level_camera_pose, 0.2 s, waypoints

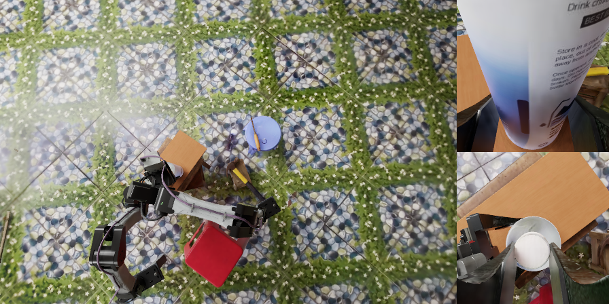R -255 897 84, -22 65 73, 95 -2 31, 29. L -254 1047 87, 81 2 58, 58 -1 -81, 60. Camera 1483, 0 99 17, 100 0 0
R436724271478565573595498531029 L437762272581502558558499419060

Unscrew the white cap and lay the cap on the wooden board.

R436724271478565573595498531000 L436763272581502559559499419019
